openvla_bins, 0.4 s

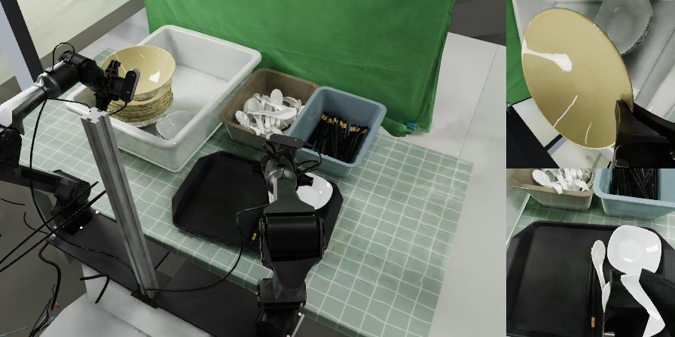R 78 27 1176, 11 16 98, 97 22 -15, 35. L -359 -198 1281, 18 14 97, -26 96 -9, 3. Camera 1009, 0 -69 -73

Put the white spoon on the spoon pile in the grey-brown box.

120 135 148 111 128 130 65 114 122 145 122 118 122 0
